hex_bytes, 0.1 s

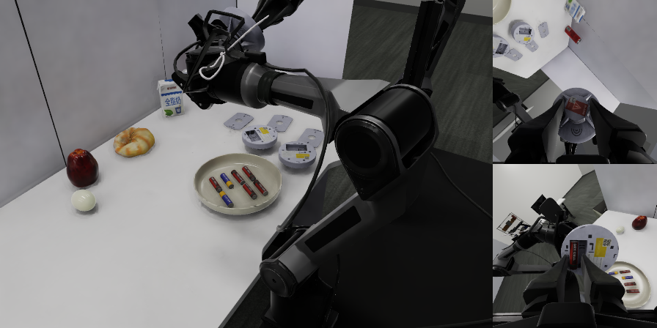R 18 247 740, -63 39 -67, -40 57 72, 21. L -31 278 723, 10 18 98, -69 -70 20, 43. Camera 651, 0 60 80, 100 1 0

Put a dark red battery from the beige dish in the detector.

8037FF78F8047D37FFCAB7F27F4802800800800CD2
